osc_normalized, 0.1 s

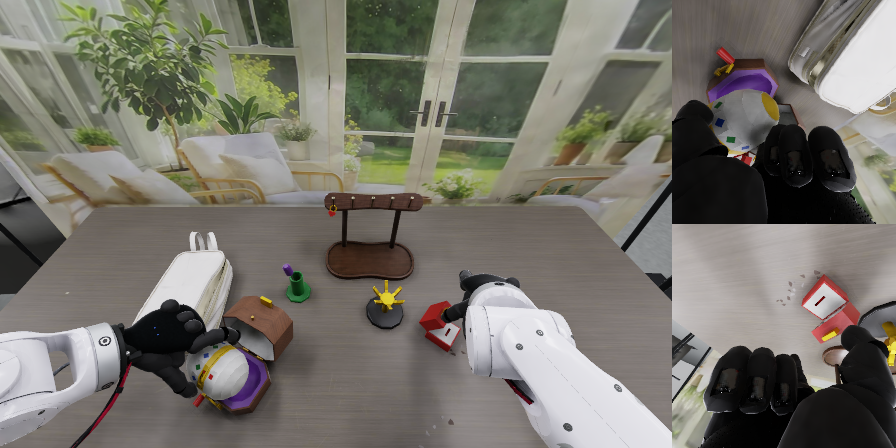R 470 -261 106, 13 16 -98, -77 64 0, 72, tips -46 -106 209, -31 -196 207, -10 -118 108, 4 -115 107, 15 -113 96. L 371 224 100, -13 -23 -96, 88 -48 -1, 69, tips -43 111 201, -25 194 196, -8 128 111, 4 125 96, 20 119 86. Camera 167 -8 616, 73 1 -68, 2 -100 0

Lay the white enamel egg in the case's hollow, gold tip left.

[0.000, 0.000, 0.000, 0.000, 0.000, 0.000, -0.49, 0.000, 0.000, 0.000, 0.000, 0.000, 0.000, 0.000, 0.000, 0.000, 0.000, 0.000, 0.000, 0.000, 0.000, 0.000, 0.002, 0.005, -0.019, -0.006, -0.003, 0.006, 0.42, 0.000, 0.000, 0.000, 0.000, 0.000, 0.000, 0.000, 0.000, 0.000, 0.000, 0.000, 0.000, 0.000, 0.000, 0.000]
